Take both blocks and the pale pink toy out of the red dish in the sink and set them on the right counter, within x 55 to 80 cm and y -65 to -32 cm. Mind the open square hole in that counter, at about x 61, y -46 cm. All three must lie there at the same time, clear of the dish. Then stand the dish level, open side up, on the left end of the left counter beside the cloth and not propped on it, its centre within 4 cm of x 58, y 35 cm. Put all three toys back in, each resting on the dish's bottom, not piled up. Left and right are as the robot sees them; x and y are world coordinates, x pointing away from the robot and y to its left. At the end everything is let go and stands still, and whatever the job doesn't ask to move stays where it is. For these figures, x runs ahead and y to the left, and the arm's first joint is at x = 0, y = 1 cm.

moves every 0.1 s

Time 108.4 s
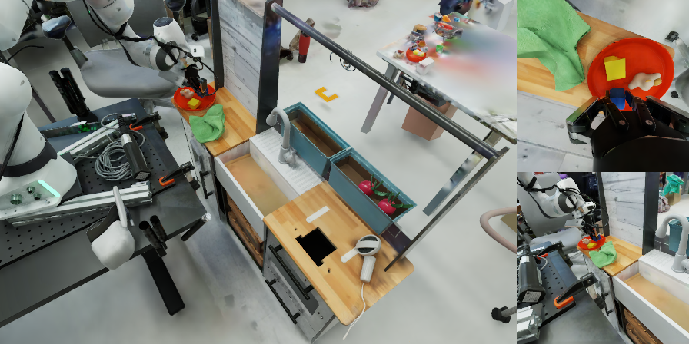C553 R437725526521597512421510561038e379581454

R504504508504503498490
R504502509504503498490
R504502509503502498490
R504501508503502498490
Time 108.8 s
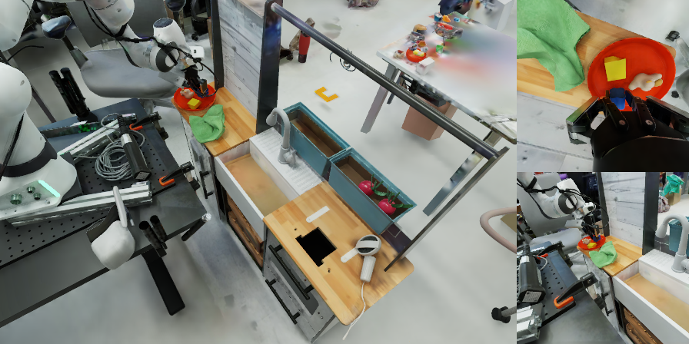C553 R437726526521597513421509561038e379581454

R504501508503502498516
R504501508503502498516
R503502507502502499516
R502502505502501499509
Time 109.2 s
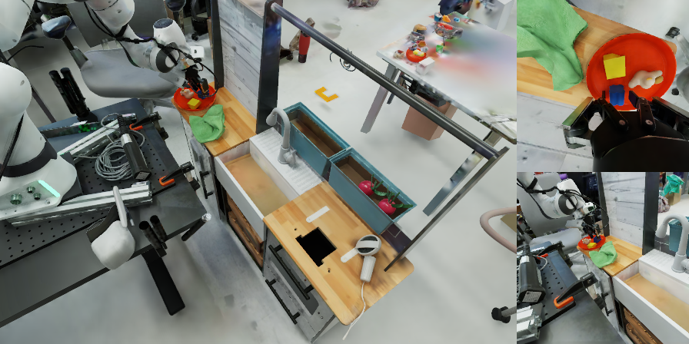C553 R437726527522596514422508562054e379582455

R502501504
R501501501
hold
hold
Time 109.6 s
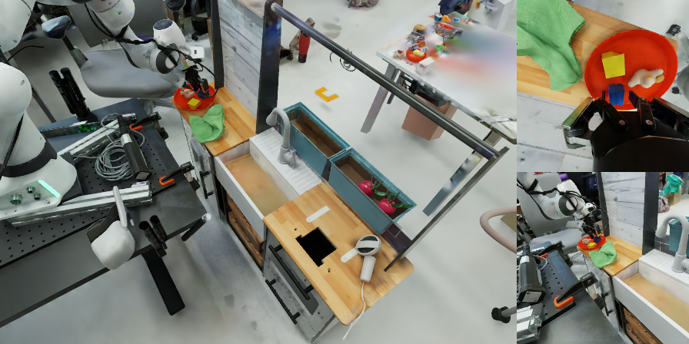C553 R438727528523596515423508563054e378583455

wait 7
R494485492
R488472484
R484455480
R480441478
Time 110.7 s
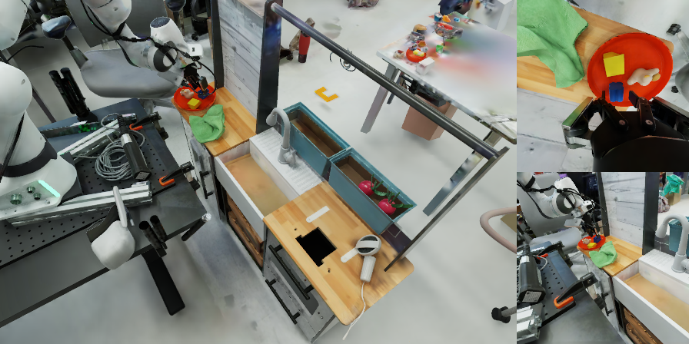C553 R437721527524596516422509563054e377578454

R482437482498501501516
R484438486498501502516
R487451488497501502523
R489462489497501503513
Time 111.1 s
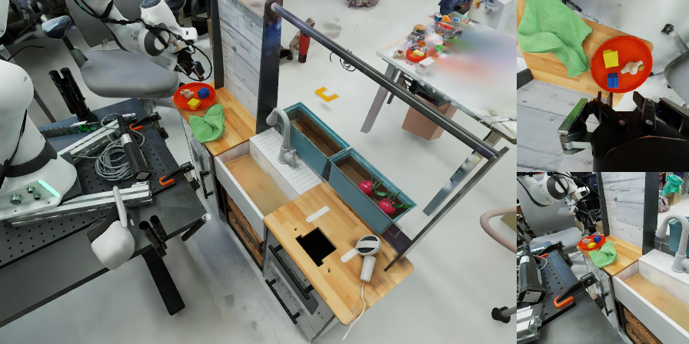C553 R435705527525595517423509563073e372565451

R492474490497500503517
R495482491497500502510
R495489491497500502506
R495493491497499502500
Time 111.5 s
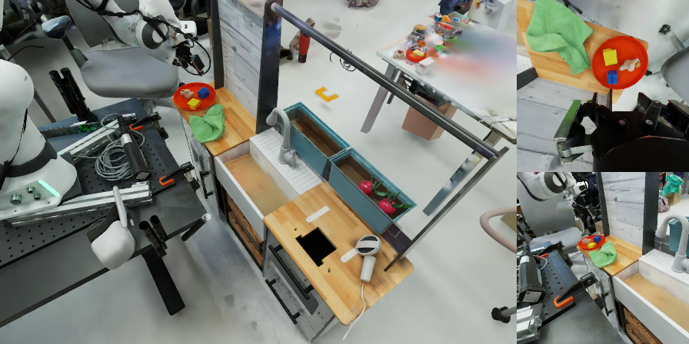C553 R434701527525595517423509564086e372561449

R494495491497499502500
R494495491497499502500
R495495491498499502500
R495495491
R495495493
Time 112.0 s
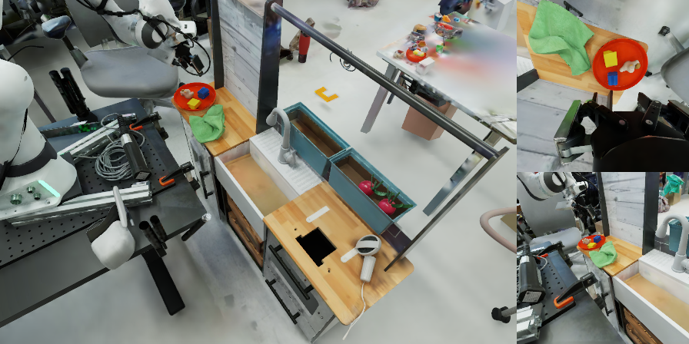C553 R434700526524596516423509564086e371561448

R496496495
R497497497
R498499499
hold
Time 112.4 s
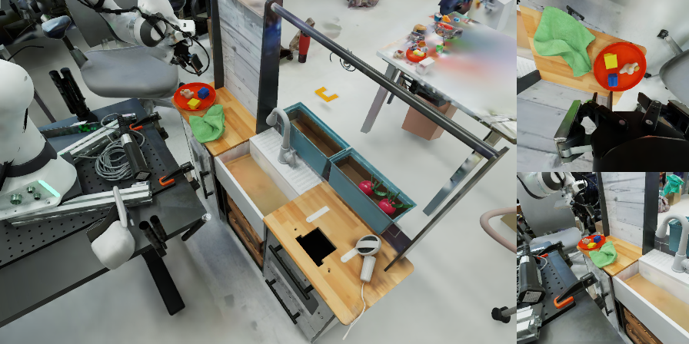C553 R433699524523596515423509563086e371559447

R500502501
R501502502
R502501501
R503501502
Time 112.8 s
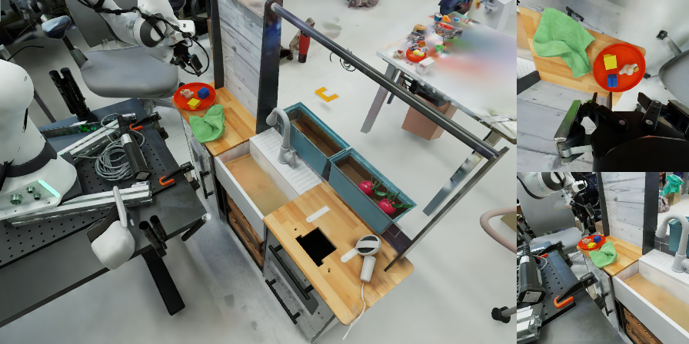C553 R433699524523596515423508563086e372559447

R502501502
R502500502
R501500503
R501500503
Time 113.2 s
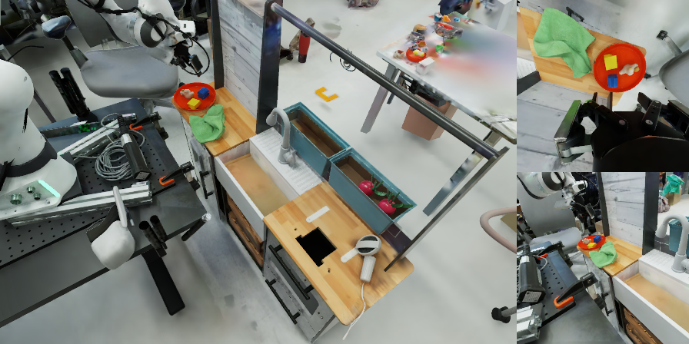C553 R433699524522596515423508563086e372559447

R501500503
R501500503
R501501502
R501501501
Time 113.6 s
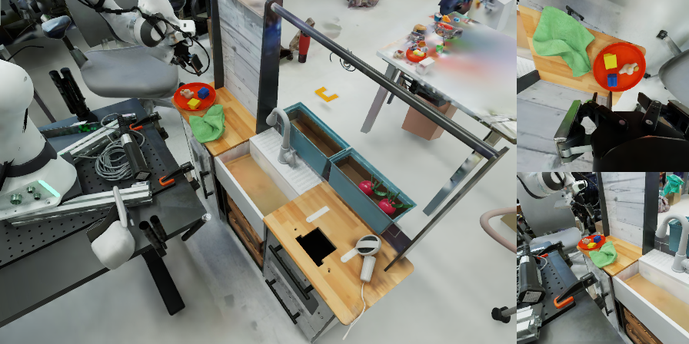C553 R433699525523596515423508563086e372559447

R501501501
R501501501
R501501501
R501502500
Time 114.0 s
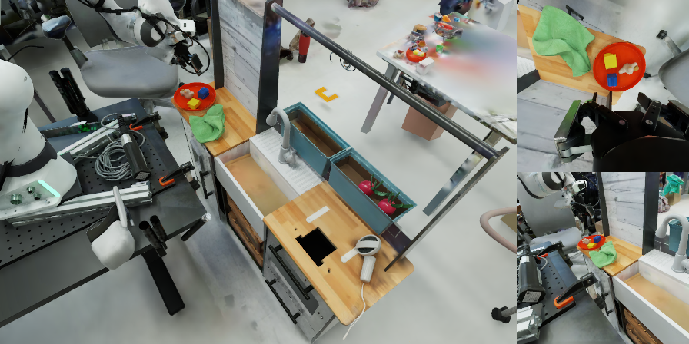C553 R433699525523596515423508563086e372559447

R501502500
R501502500
done
